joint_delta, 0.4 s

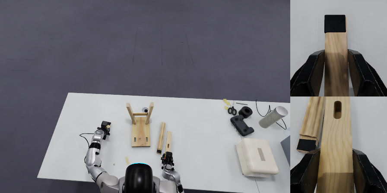R joints 19 -23 0 -51 62 60 -54, 233 -180 56, 76 -12 -64, -15 -99 0, 34. L joints -51 49 -39 39 -53 46 -12, 416 254 47, 62 -11 -78, -19 -98 -2, 28. Camera -97 -5 1207, 57 -1 -82, 2 -100 3

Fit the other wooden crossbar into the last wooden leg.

R451401481518506488687466 L686578613139422407648472
